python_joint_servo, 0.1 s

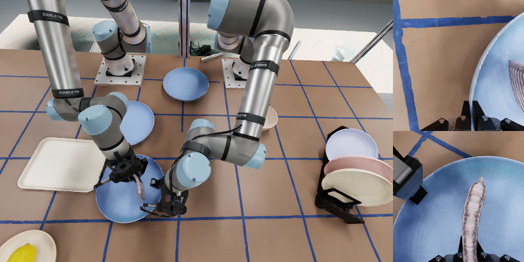R joints 92 -59 107 -159 -80 -26, 660 -164 50, 34 20 -92, 51 -86 0, 6. L joints -107 -139 -70 -56 70 -12, 686 -69 34, -4 -36 -93, -9 -93 36, 5. Camera 813 17 707, -50 6 -87, 2 100 6
right.servo_j([1.614, -1.023, 1.861, -2.783, -1.397, -0.460])
right.gripper.move(0.006)
left.servo_j([-1.866, -2.429, -1.222, -0.974, 1.215, -0.210])
left.gripper.move(0.005)

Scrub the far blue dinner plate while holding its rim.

right.servo_j([1.602, -1.062, 1.929, -2.806, -1.393, -0.472])
right.gripper.move(0.000)
left.gripper.move(0.000)
